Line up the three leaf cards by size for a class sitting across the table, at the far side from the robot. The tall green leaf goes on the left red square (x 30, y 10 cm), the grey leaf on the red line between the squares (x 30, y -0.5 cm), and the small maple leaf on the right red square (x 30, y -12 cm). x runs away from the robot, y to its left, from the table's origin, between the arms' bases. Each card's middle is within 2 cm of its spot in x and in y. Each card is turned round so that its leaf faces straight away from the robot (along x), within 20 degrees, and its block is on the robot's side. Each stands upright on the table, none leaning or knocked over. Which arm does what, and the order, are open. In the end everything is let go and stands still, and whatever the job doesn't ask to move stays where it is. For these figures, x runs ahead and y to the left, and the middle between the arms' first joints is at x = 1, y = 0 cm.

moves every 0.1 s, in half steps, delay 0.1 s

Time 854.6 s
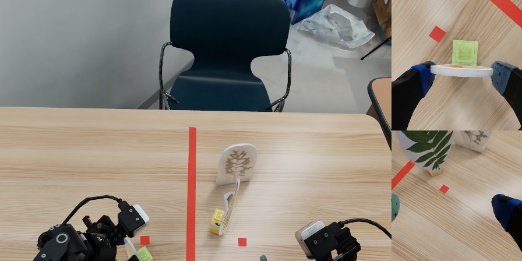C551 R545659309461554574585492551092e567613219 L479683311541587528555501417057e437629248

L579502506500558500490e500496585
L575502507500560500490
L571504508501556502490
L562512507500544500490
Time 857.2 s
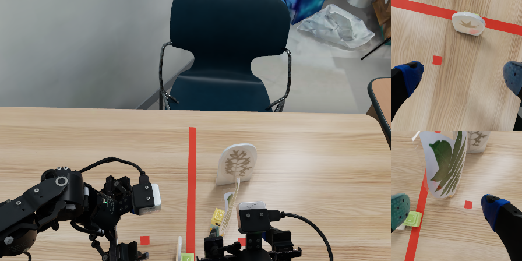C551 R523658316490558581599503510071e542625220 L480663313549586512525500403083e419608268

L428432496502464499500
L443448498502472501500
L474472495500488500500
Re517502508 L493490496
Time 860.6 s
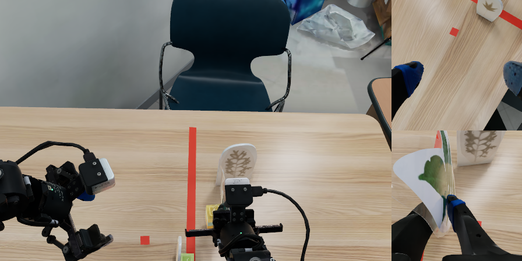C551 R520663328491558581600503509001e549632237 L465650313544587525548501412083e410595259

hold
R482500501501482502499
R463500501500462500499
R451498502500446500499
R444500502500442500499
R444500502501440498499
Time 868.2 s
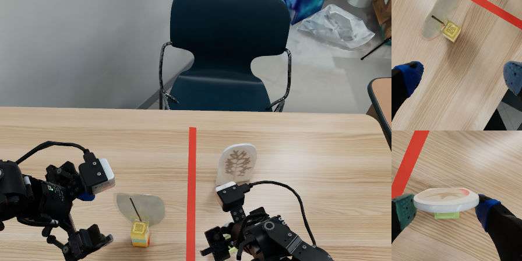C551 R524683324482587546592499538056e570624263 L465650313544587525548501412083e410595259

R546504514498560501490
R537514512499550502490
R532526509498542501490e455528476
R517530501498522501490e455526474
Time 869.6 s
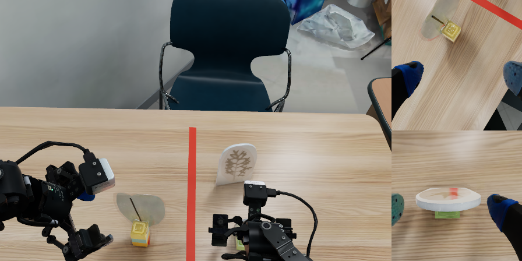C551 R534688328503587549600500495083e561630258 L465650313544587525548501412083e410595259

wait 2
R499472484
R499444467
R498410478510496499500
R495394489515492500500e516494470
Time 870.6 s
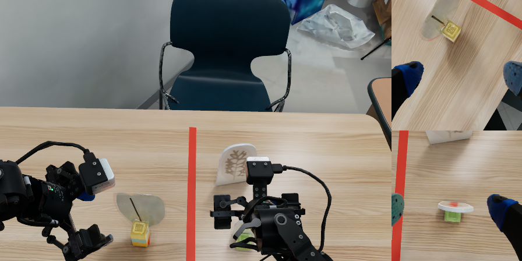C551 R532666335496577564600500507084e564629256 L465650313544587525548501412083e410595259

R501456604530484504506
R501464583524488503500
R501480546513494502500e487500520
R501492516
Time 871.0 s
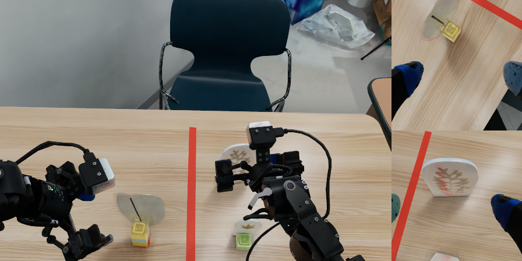C551 R532658355486562577598500518091e563628264 L465650313544587525548501412083e410595259

hold
hold
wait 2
R496524528500498500500
R492548557500496500500
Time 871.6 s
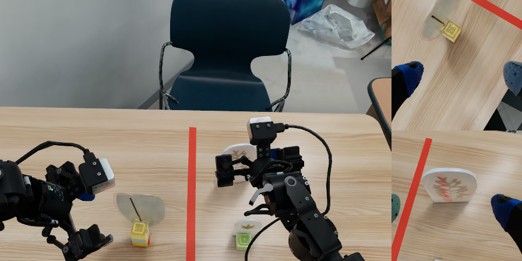C551 R532659356485562577598500518091e560628267 L465650313544587525548501412083e410595259

R491550563
R489544555498496499500
R493524531499498498460
R498504513500500500460
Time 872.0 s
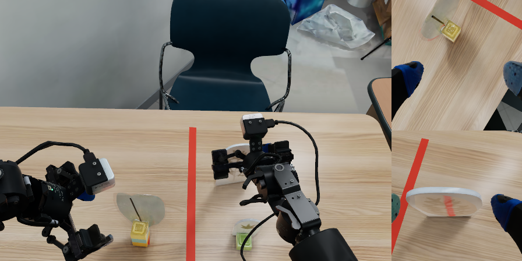C551 R531668366485562577598500520080e555628274 L465650313544587525548501412083e410595259

R499498502502500499460
R499496502502498499460
R498498501500498500460
R499478502
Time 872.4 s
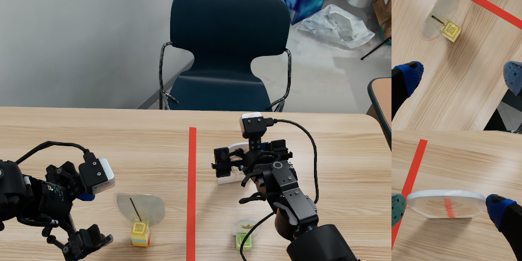C551 R531668367484562577598500520080e555627275 L465650313544587525548501412083e410595259

R499458502
R499462504
R502480506
R504496501
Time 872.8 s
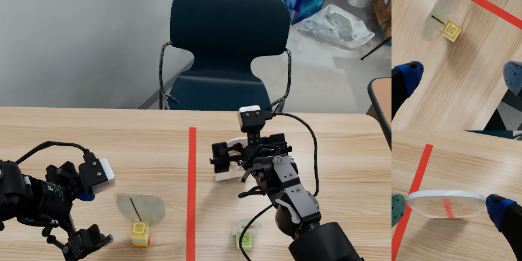C551 R529663366483562576598500522080e556627275 L465650313544587525548501412083e410595259

R504498501
R504498501
R504500501
hold
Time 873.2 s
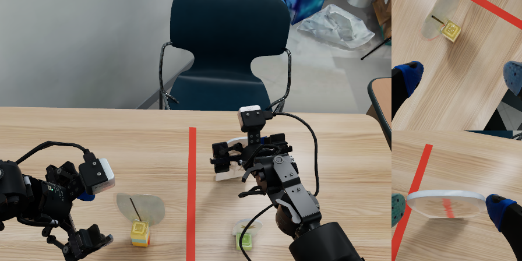C551 R529663366483562576598500522080e556627275 L465650313544587525548501412083e410595259

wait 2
R496498487500486500490
R494500473500470500490
R491502457502456499490
R489504447500448500490
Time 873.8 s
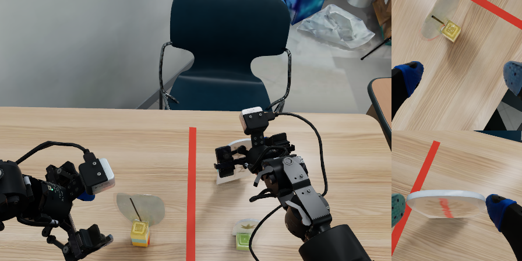C551 R529662362470562573593500538080e561626273 L465650313544587525548501412083e410595259

R488502445500446500490
R488502445500446500490
R488506443499446498490
R488508445499446498490
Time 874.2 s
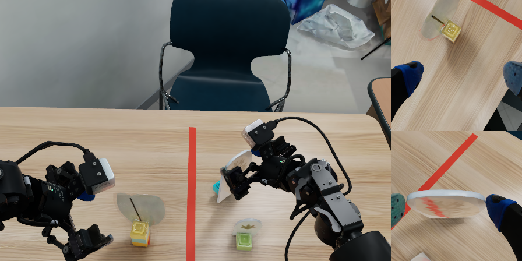C551 R526662351444561556571500570080e569623271 L465650313544587525548501412083e410595259

R492518459499458498490
R496524472500472500490
R497526484498486501490e513482515
R500524494e513480517
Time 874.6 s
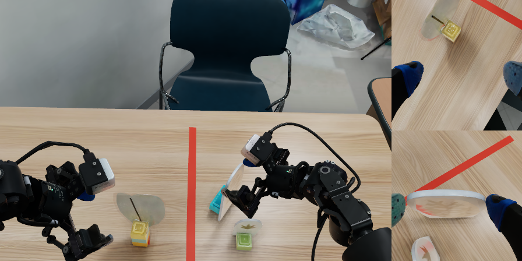C551 R524666345433561542554501584080e572620272 L465650313544587525548501412083e410595259

R504514499499498496514
R501506498499498498512
R500500500500500500510
hold
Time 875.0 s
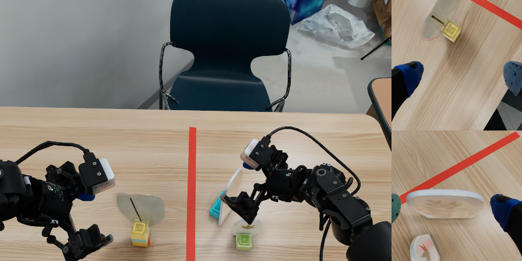C551 R524667345433561542553500584090e573618273 L465650313544587525548501412083e410595259

hold
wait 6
R523480485
R546458472
R555446461498512494500
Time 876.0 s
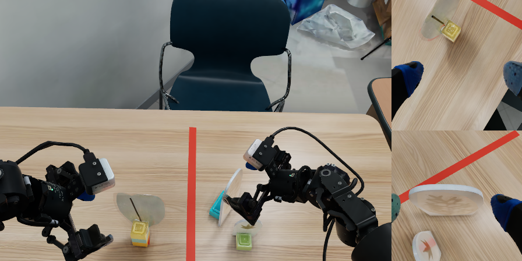C551 R529664343434562542554501584091e577615270 L465650313544587525548501412083e410595259

R548444459498526492500e565442444
R513466467495540491494e540464457
R487492479492548486494
R459502481487548491492
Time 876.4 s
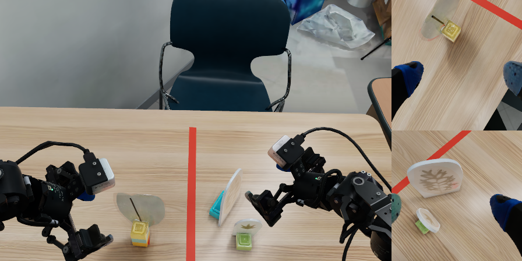C551 R536658338455569557576497565086e584610263 L465650313544587525548501412083e410595259

R459498489488550493495
R462498492488552495493
R460500491488552495495
R461498495489552497493
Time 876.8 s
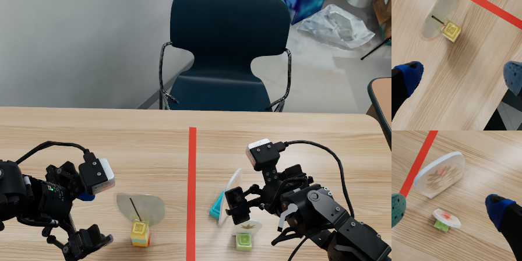C551 R532659336480576562594497535078e578616264 L465650313544587525548501412083e410595259

R461498495487552498495
R468498497489542499495e410556512
R470498498490534503500e402556491
R489504497493522504500
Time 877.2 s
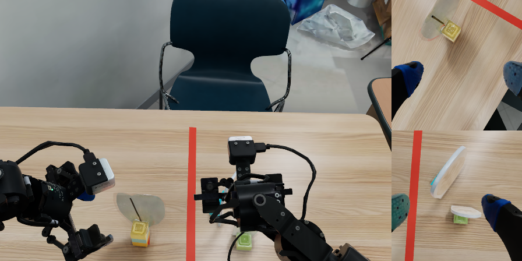C551 R525658335504581558600495500071e564626269 L465650313544587525548501412083e410595259

R493504498497508503500
hold
hold
hold
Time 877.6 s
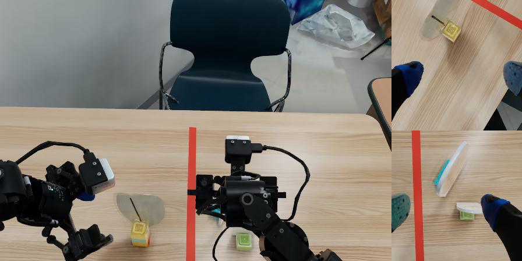C551 R524659335504582557600497497070e558629268 L465650313544587525548501412083e410595259

hold
R502532520
R504562543
R504574543
R505564538e449514496
R500532523500500500460e461512495
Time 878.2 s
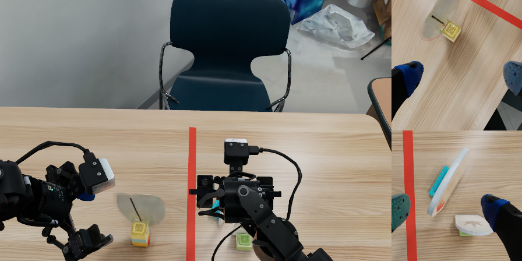C551 R525669342505582557600496497070e554630268 L465650313544587525548501412083e410595259

R499514504499502502460
R499504498498500501460
R498500501500498500462
R498498501500498500474
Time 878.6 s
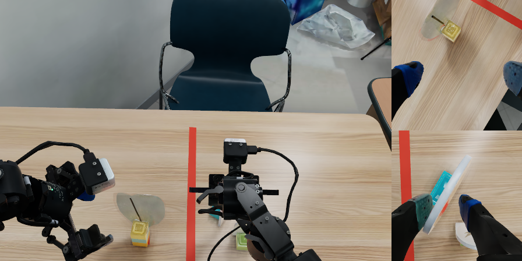C551 R525672344505582557600496497008e550632268 L465650313544587525548501412083e410595259

R498498501500500500492
R498498501500500500495
R500500500500500500495
R500500500500500500495
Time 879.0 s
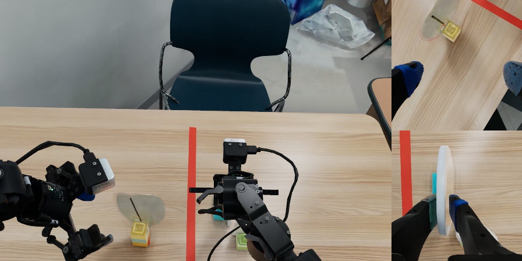C551 R525672344505582557600496497005e550631268 L465650313544587525548501412083e410595259

R500480500
R500460500
R499464504
R502482508e493502498
Re490504495
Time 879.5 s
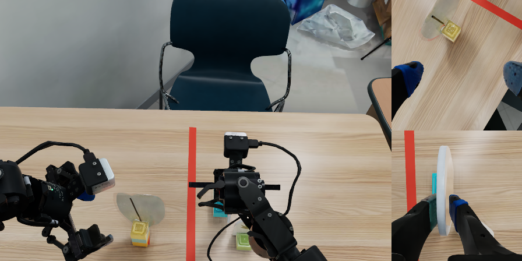C551 R525667344505582557600496497005e551631268 L465650313544587525548501412083e410595259

hold
hold
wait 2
R491500498500484500495
R482500497500468500495
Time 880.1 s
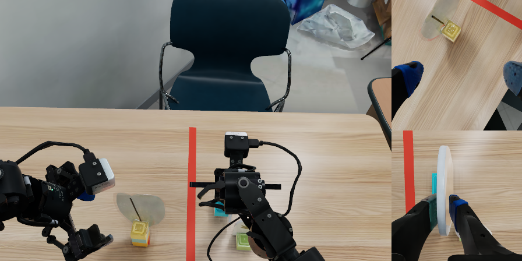C551 R524667343504582557600496499005e551631268 L465650313544587525548501412083e410595259

R478500496500454500495
R476500495500446500495
R476498495502444499495
R474496495502444499495
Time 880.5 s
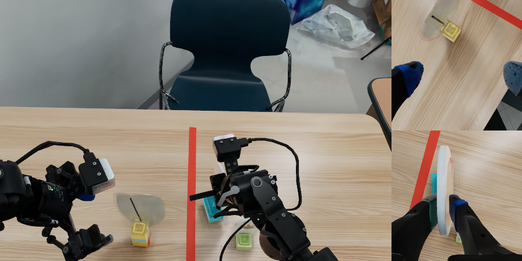C551 R519668342484583554595497531005e555630268 L465650313544587525548501412083e410595259

R474496495502444499495
R476498495502444499495
R479500492501444498495
R478500490501444498495
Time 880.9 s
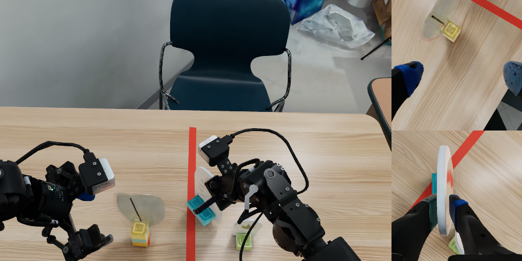C551 R513667341464582544575497567005e560627271 L465650313544587525548501412083e410595259

R478500483500444500495
R481500478500444500495
R489502462501446498495
R492502446501446498495
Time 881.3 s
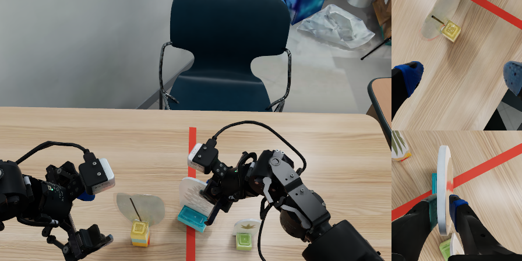C551 R508667336449582527542497591005e563624276 L465650313544587525548501412083e410595259

R497514449499458498495e531476507
R497520461500472500495e531474512
R503524480499488498495
R505524494
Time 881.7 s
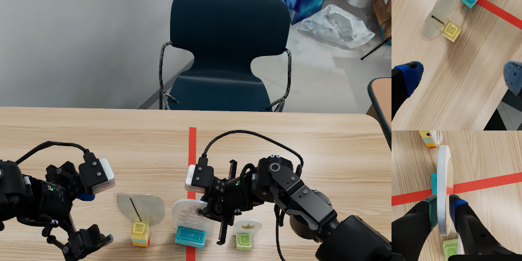C551 R507670327444582512517497598005e568620277 L465650313544587525548501412083e410595259

R504514501500500500531
R502506499500500500531e507490508
R499500498500498500523e507490508
R504500501499500498505
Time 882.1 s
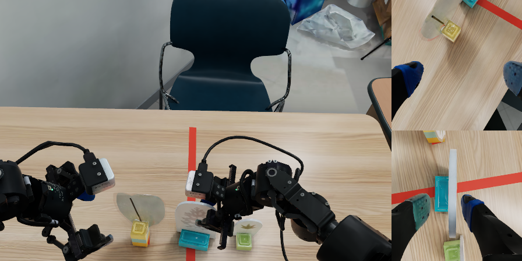C551 R507672327444582512517497599032e568620277 L465650313544587525548501412083e410595259

R503500503
hold
hold
hold
